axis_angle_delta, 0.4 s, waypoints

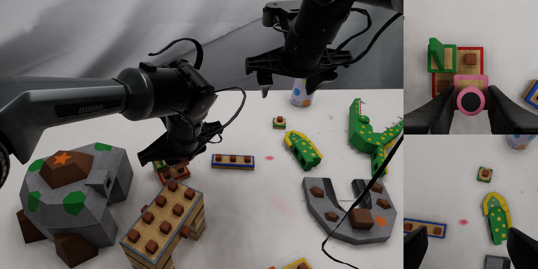R 447 -156 192, 36 0 -93, 3 -100 1, 75. L 398 50 65, 31 17 -94, 48 -88 0, 30. Camera 27 -15 471, 73 4 -68, 0 -100 -5

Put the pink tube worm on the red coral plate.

right position: 0.0 0.0 0.0; rotation: 0.43 -0.02 -0.90 0.1; gripper: 7.6
left position: 0.0 0.0 -1.5; rotation: -0.29 -0.91 0.31 1.7; gripper: 1.9
